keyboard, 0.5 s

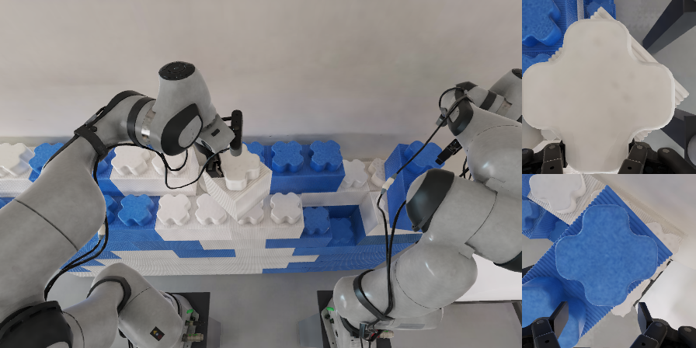R 660 824 559, -1 100 -1, 80 1 59, 78. L -104 720 446, 14 99 0, 1 0 -100, 57. Camera 2019, 2 86 51, 100 -2 0

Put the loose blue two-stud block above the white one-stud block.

R> f40 w1 L> x41
